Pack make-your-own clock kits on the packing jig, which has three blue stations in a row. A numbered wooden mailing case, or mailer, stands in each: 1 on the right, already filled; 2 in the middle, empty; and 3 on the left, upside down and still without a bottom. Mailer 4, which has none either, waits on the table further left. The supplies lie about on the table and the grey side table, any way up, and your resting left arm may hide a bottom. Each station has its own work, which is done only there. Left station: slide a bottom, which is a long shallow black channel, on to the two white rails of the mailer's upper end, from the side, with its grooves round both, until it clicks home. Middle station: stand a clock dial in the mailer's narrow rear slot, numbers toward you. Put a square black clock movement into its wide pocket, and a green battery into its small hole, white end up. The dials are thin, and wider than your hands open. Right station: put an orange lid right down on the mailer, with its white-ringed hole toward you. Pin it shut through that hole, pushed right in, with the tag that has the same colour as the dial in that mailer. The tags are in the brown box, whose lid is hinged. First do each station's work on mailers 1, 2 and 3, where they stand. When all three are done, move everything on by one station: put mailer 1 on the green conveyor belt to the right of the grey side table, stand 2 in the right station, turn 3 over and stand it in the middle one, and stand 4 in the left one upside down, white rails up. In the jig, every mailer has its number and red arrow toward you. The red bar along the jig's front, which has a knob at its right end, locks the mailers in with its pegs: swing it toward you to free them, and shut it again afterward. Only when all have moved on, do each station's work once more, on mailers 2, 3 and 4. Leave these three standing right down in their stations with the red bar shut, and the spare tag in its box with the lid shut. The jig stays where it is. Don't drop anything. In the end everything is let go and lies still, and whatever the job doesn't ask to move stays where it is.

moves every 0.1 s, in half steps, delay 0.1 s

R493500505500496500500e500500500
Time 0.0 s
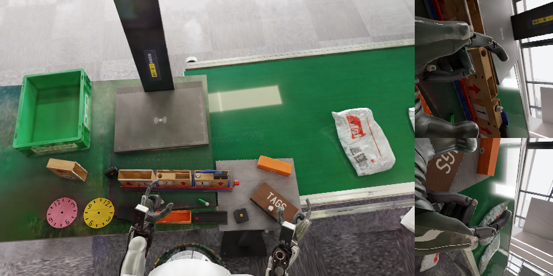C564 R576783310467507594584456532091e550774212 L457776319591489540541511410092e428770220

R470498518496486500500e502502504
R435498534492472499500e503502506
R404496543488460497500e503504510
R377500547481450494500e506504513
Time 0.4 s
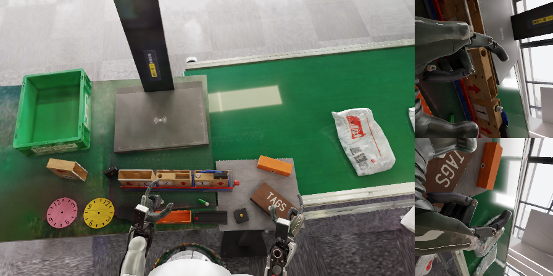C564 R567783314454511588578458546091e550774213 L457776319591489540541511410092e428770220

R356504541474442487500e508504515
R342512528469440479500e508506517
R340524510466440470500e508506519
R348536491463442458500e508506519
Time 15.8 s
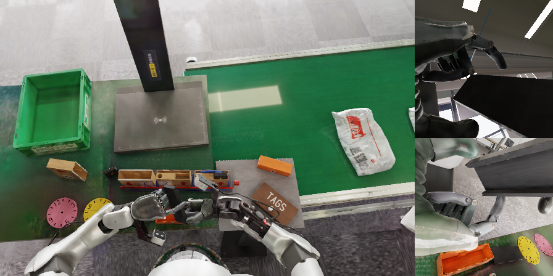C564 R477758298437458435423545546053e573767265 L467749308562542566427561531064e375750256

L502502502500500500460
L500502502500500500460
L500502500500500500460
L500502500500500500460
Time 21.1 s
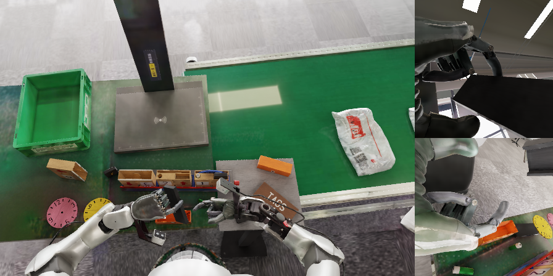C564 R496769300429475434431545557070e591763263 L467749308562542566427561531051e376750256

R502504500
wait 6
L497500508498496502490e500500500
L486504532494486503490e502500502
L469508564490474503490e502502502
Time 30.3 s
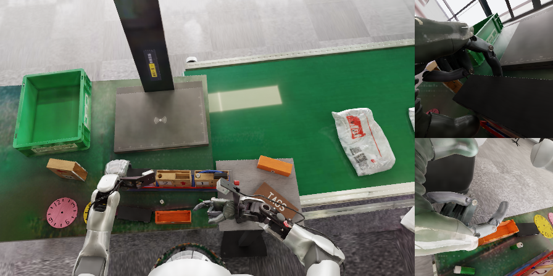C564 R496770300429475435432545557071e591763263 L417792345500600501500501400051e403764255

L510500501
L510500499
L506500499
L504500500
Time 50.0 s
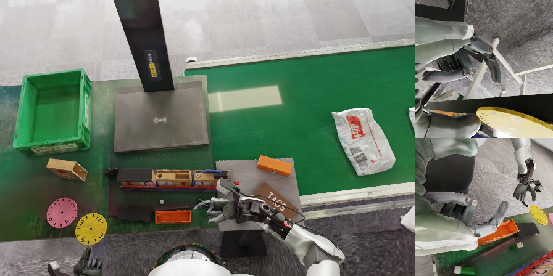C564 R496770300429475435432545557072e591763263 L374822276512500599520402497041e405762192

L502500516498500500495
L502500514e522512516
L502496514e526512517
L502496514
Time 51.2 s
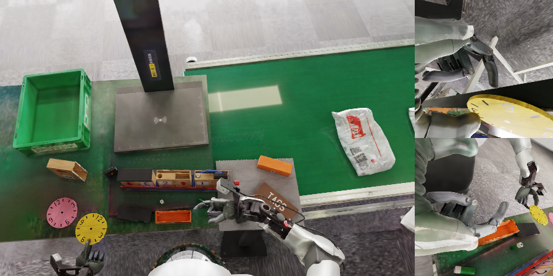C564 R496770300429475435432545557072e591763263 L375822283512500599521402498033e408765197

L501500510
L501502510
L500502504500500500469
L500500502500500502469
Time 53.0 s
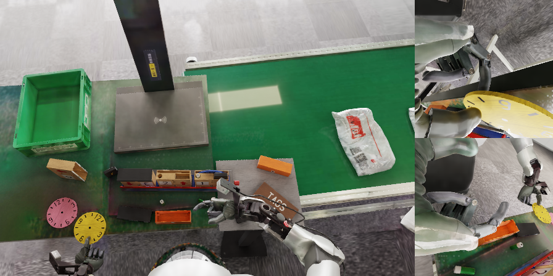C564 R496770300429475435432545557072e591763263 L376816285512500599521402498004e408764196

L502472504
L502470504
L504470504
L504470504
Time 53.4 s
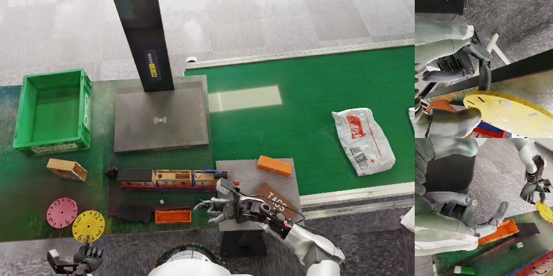C564 R496770300429475435432545557072e591763263 L376811286512500599521402498004e408764195

L502482504
L502494502
hold
hold
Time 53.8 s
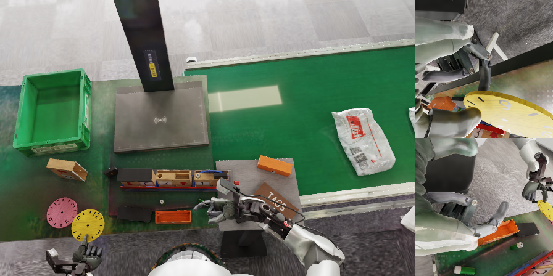C564 R496770300429475435432545557072e591763263 L377808286512500599521402498004e408763194

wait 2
L501496506500502500500e496500502
L506492517504506504500e497504508
L513482539511514511500e498508518
L523474558514520518500e499514528
L533464573519524522500e500516538
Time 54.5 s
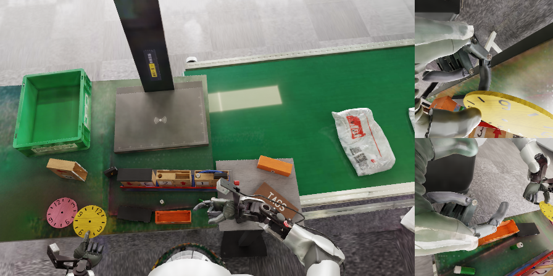C564 R496770300429475435432545557072e591763263 L379806291519497598526404492004e408764197

L546452585525530525500e501518546
L557444594528534529500e502520554
L570436603530538535500e501520564
L585428605533544539500e502518570
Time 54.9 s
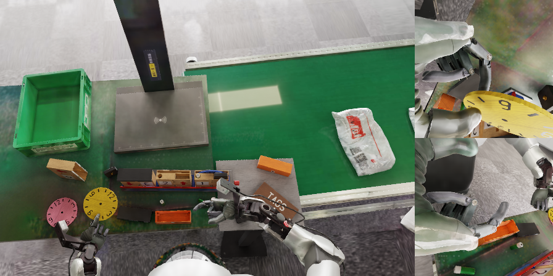C564 R496770300429475435432545557072e591763263 L389796308542487590541414468004e408768206

L598422601533548542500e503516576
L610418594536550546500e503512580
L619418585536554548500e504508584
L623422574534554552500e504504588
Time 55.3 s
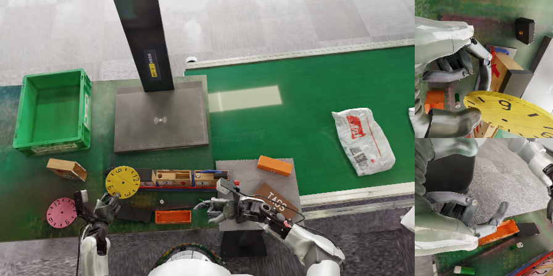C564 R496770300429475435432545557072e591763263 L410780327575488565547441434004e409771221

L624430564532554555500e504498590
L623438554531554559500e504492590
L614448543529552561500e504486590
L603458534527550561500e504482586
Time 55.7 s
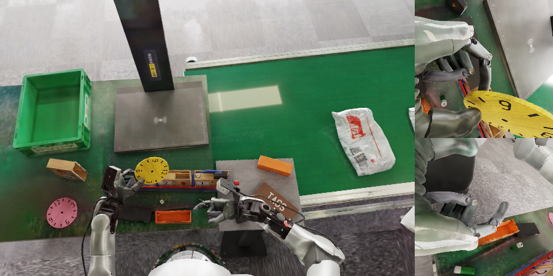C564 R496770300429475435432545557072e591763263 L435768339594515530533477408004e410770238

L590468528523546564500e506476584
L573476526520542564500e505474580
L557484524517536562500e505470574
L539488522515530561500e504468566
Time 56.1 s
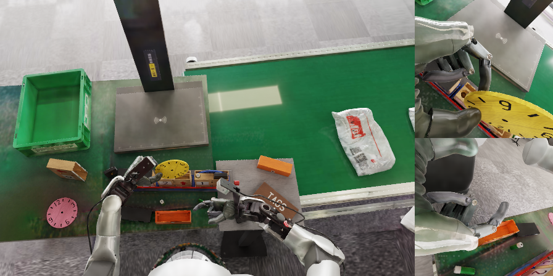C564 R496770300429475435432545557072e591763263 L454764344580560504503502400004e411765255

L525490521513526557500e505468560
L512490521510520553500e504468554
L504490520509516547500e503470546
L496490519507512541500e504474538
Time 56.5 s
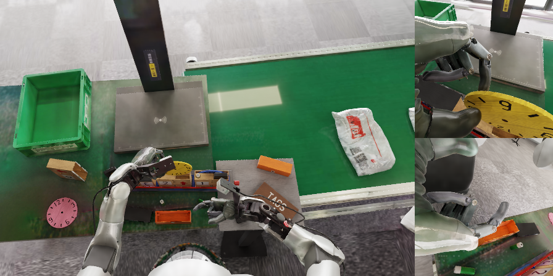C564 R496770300429475435432545557072e591763263 L457763347554584499487507401004e412760265

L494492517506508532500e503478530
L495492513505506522500e503484522
L497496506502504514500e501490512
L498496502e501496506
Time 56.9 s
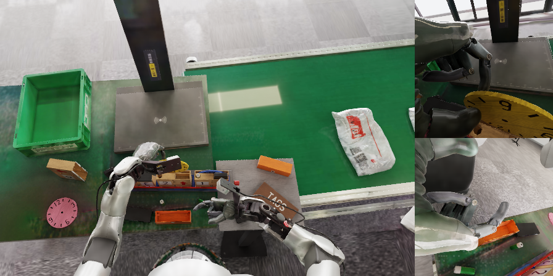C564 R496770300429475435432545557072e591763263 L456762350535594499480507402004e412756271

hold
hold
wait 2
L500502502500496502500
L500504502500494504500
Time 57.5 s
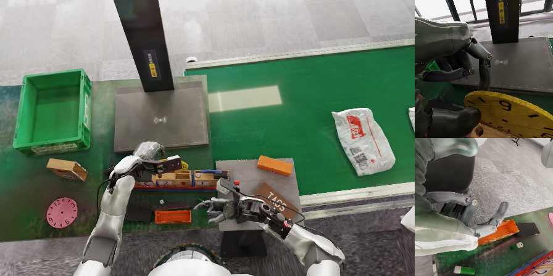C564 R496770300429475435432545557072e591763263 L455762350534594499480506402004e412755271

L502506502
L502508500
L500508500
L498510500e511506493
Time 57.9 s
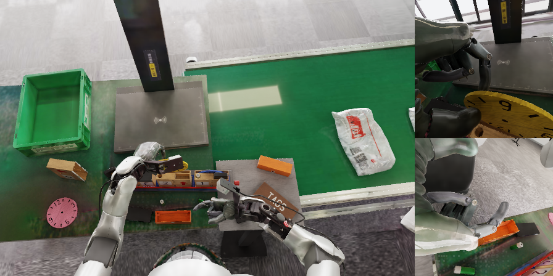C564 R496770300429475435432545557072e591763263 L456763350532595500482507402004e413756271

L498512500e511508493
L502510498
L500510500
L500512500
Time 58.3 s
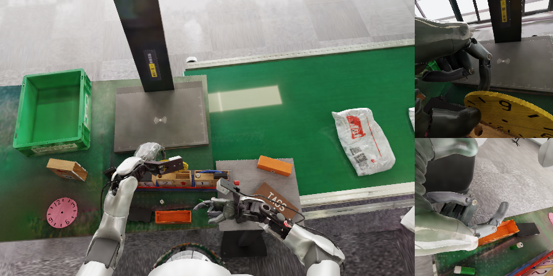C564 R496770300429475435432545557072e591763263 L456764351532595500482507402004e415756270

L498510500
L498506500
L496504500
L498504500
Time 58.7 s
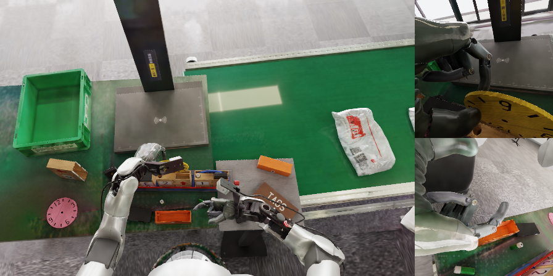C564 R496770300429475435432545557072e591763263 L456765351533595500482506402004e414757270

L498504500
L496502500
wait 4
L500512500
L500524500
L500532498
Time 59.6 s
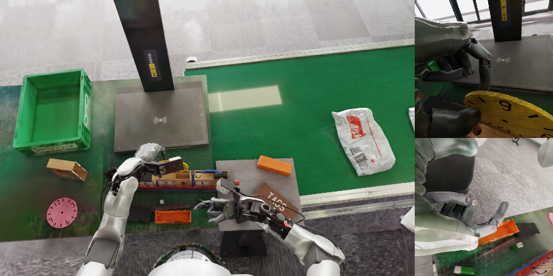C564 R496770300429475435432545557072e591763263 L456767351533595500482507402004e414757269

L500522498
L500522498
L500526500
L500532500
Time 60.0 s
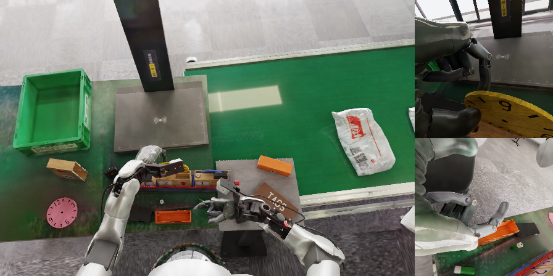C564 R496770300429475435432545557072e591763263 L456772351533595500482507402004e413758268

L500528500
L500524498
L500522498
L502520500
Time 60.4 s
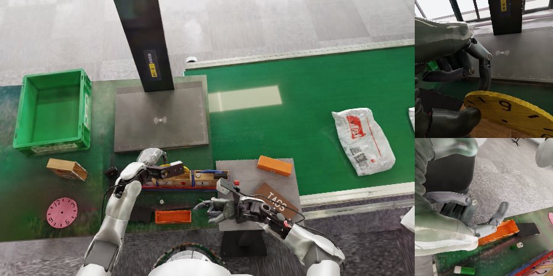C564 R496770300429475435432545557072e591763263 L455777351533595500482507402004e412759267

L502518500
L500518500
L500516498
L500514498
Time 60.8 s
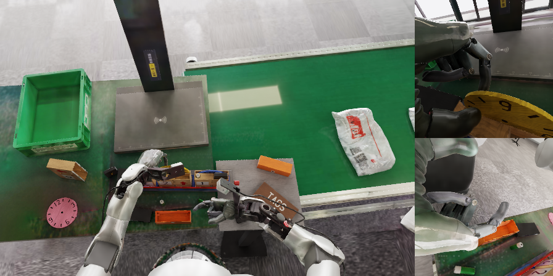C564 R496770300429475435432545557072e591763263 L455781351533595500482506402004e412759266

L502512500
L500512500
L500510500
L500510500
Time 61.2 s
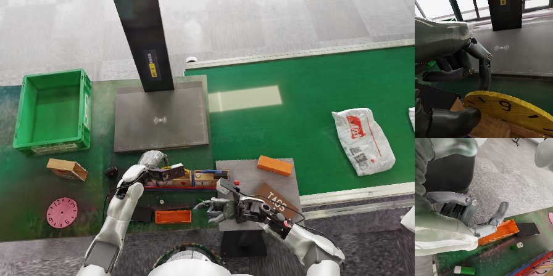C564 R496770300429475435432545557072e591763263 L455783350533595500482506402004e412759266

L500510500
L500508500
L500508500
L502508500
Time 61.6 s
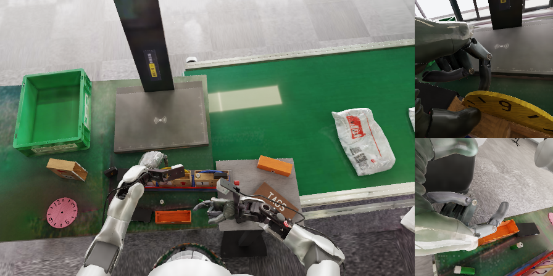C564 R496770300429475435432545557072e591763263 L455785351533595500482506402004e412760265

L502510500
L502510500
L502510498
L502510498
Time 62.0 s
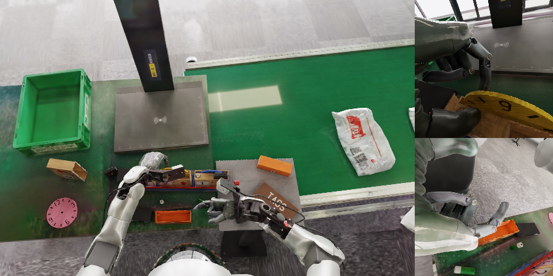C564 R496770300429475435432545557072e591763263 L455787351532595500482506402004e412760265

L500506500
hold
hold
hold
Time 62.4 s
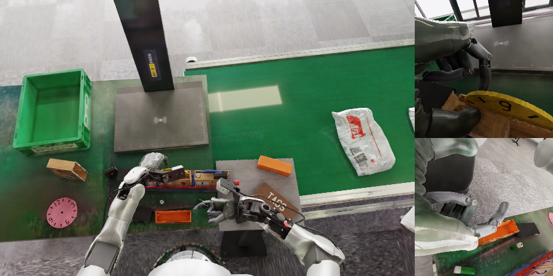C564 R496770300429475435432545557072e591763263 L455788350532595500482506402004e412760265

L500498500502500500527
L500498500502500500527
L502500500500500500517
hold
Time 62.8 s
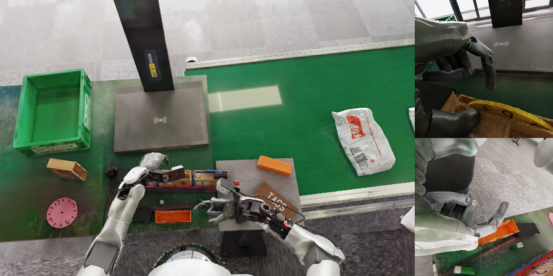C564 R496770300429475435432545557072e591763263 L455788350533595501482507402022e412760265

hold
hold
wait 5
L498488498
L494476499500502502500
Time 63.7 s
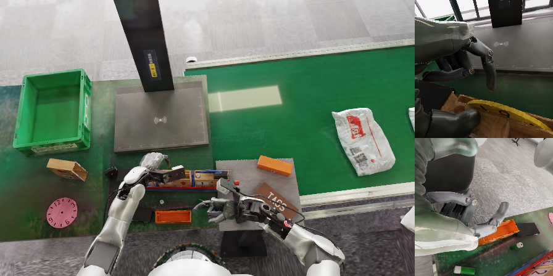C564 R496770300429475435432545557072e591763263 L456787350532595500482506402023e412760265

L492468501
L488468503
L490468501502502500500
L490468501
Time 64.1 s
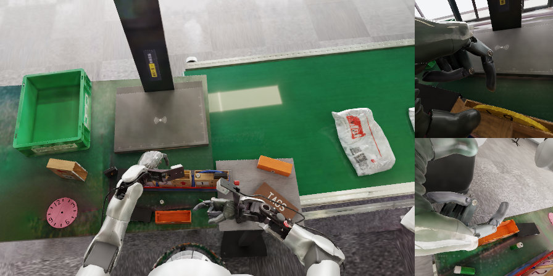C564 R496770300429475435432545557072e591763263 L455782350532595500480506402023e411759266

L490476503
L491482493507512507516
L490482483510524515516
L488488487508518513509
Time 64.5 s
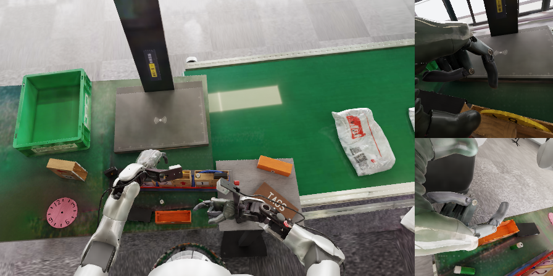C564 R496770300429475435432545557072e591763263 L454778348529596500474508404032e409759266

L490496485505514511500
L493506477505518511500
L493510473507520511500
L492508483505512507500
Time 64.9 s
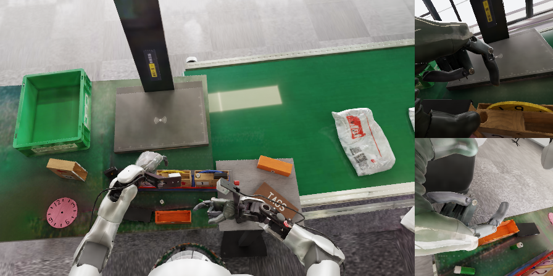C564 R496770300429475435432545557072e591763263 L453777345521598501461509408036e403758266

L494508485505510507500
L496510480505514509500
L495516474505518509500
L493512479505516507500
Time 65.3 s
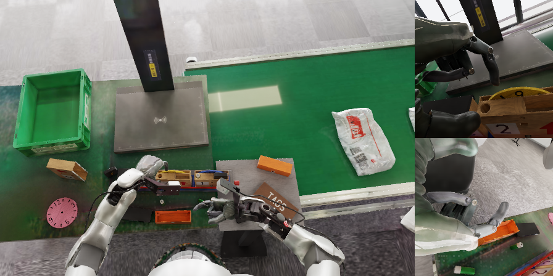C564 R496770300429475435432545557072e591763263 L452780341515599503451510413036e399757264

L493514479505514509500
L495516478507514509500
L495518476505516509500
L493516477505516509500
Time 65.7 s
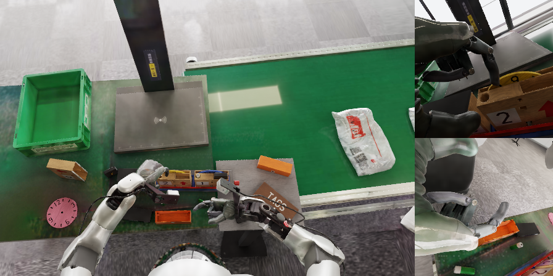C564 R496770300429475435432545557072e591763263 L452783336509599505442509419036e394757263

L493516479505516509500
L495518476505516507500
L495518476507516507500
L495520476505516509500
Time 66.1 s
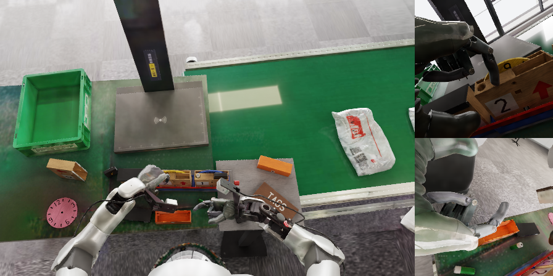C564 R496770300429475435432545557072e591763263 L451786332504600508432509427036e390756261

L495520478505516509500
L496520480507516509500
L494520481507516509500
L496520480505516507500
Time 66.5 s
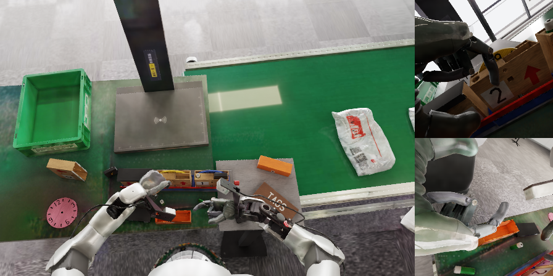C564 R496770300429475435432545557072e591763263 L451790327498599513424507435036e387755260

L497512488502508504500
L495512491502508504500
L495514491503510506500
L495518489503512508500
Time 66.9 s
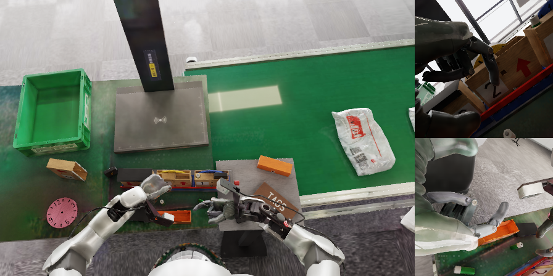C564 R496770300429475435432545557072e591763263 L450793325496599515419506442036e385755260

L497514492505510506500
L495514493505508506500
L495512493503508506500
L495510494500506504500
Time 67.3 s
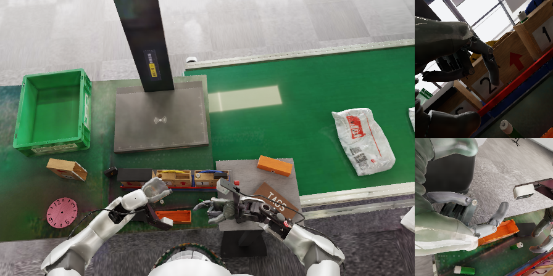C564 R496770300429475435432545557072e591763263 L450796323493598518415504448036e384754260

L496508498502506502500
L496510500502506502500
L496510500502504504500
L496508500502504504500
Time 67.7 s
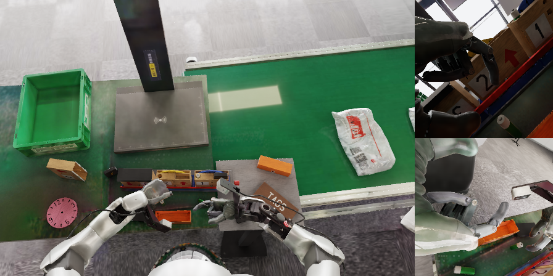C564 R496770300429475435432545557072e591763263 L450798322492598520413503451036e384754260

L498508498502506502500
L498510498
L496510500500504504500
L498510500502506504500
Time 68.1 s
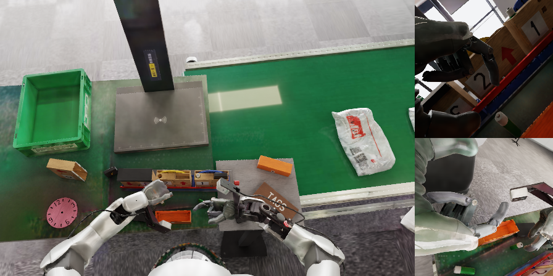C564 R496770300429475435432545557072e591763263 L450800322491597521411502454036e384754260

L500508500502506502500
L500510498502506502500e493490511
L500508500e493488513
L494506503502504504500
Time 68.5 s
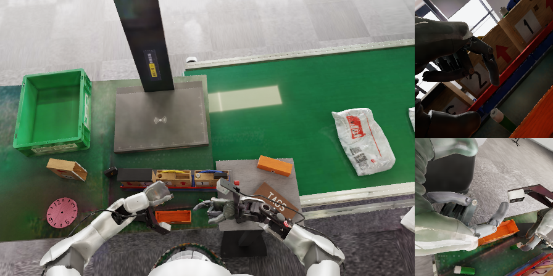C564 R496770300429475435432545557072e591763263 L450803322490597523409501458036e384753261

L496502500
hold
hold
hold
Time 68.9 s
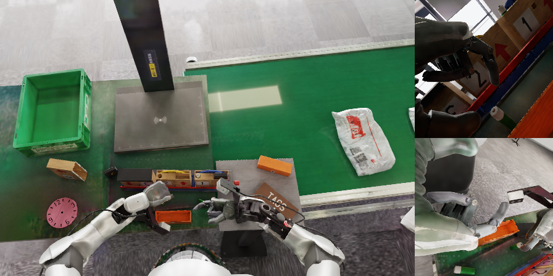C564 R496770300429475435432545557072e591763263 L449803322489596524409500459036e383752262

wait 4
L498508502
L498514502
L498518500
L500516500
L500514500
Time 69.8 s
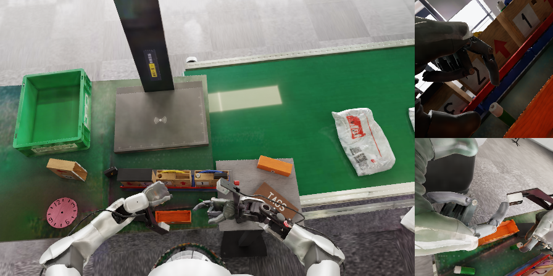C564 R496770300429475435432545557072e591763263 L449805323489596524409500459036e384752262

L502512500
L502512498
L500512498
L500512500e501496508
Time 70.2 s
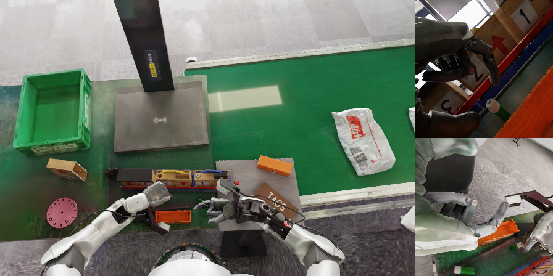C564 R496770300429475435432545557072e591763263 L448807323489596524409500459036e384752262

L502510500e501494508
L498508502
L496510502
L498512502
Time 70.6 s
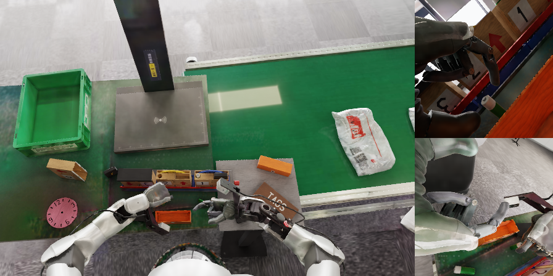C564 R496770300429475435432545557072e591763263 L448809323489596524409500459036e385752263

L500512502
L502512500
L502512500
L502508498498500498462
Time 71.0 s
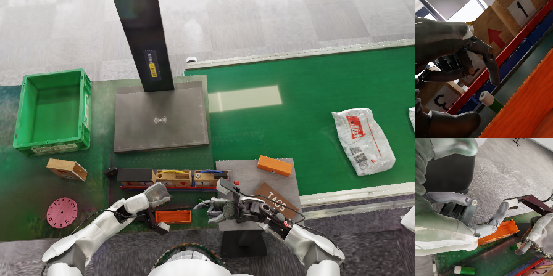C564 R496770300429475435432545557072e591763263 L448811323489596524409500459036e385752263

L502504498498500498462
L502502500498498500489
L502500500500498500491
L502500500500500500491
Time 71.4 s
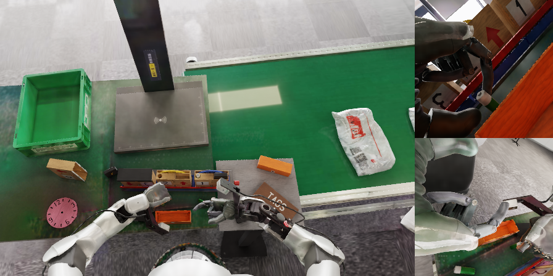C564 R496770300429475435432545557072e591763263 L448812323489597523409500459012e386753263

L502500500500500500491
hold
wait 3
L500488500
L500476500502500502491
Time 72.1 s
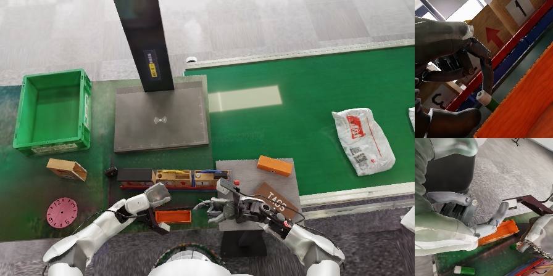C564 R496770300429475435432545557072e591763263 L448811323489597523409500458012e385753263

L498468502506500501491
L496470502
L496470500504500502491
L498468500
